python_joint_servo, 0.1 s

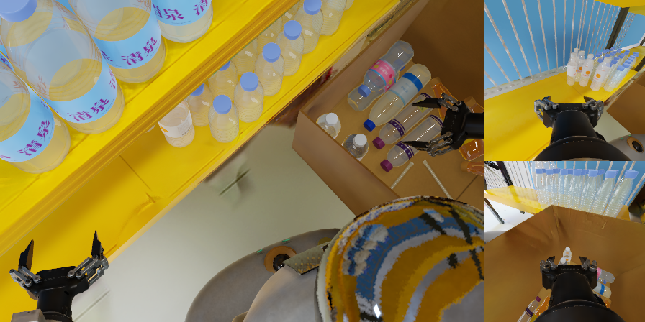R joints -99 50 52 96 11 1 -54, 283 -347 385, 48 55 -68, 76 -65 1, 82. L joints 108 -79 -72 -135 -16 34 41, 301 333 564, 78 -20 -59, -25 -97 1, 104. Camera 93 102 1561, 21 -9 -97, -38 -92 0
right.servo_j([-1.735, 0.879, 0.899, 1.680, 0.183, 0.012, -0.939])
right.gripper.move(0.082)
left.servo_j([1.878, -1.384, -1.255, -2.360, -0.271, 0.598, 0.711])
left.gripper.move(0.104)

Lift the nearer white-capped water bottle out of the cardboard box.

right.servo_j([-1.573, 0.822, 0.739, 1.476, 0.119, 0.156, -1.003])
right.gripper.move(0.072)
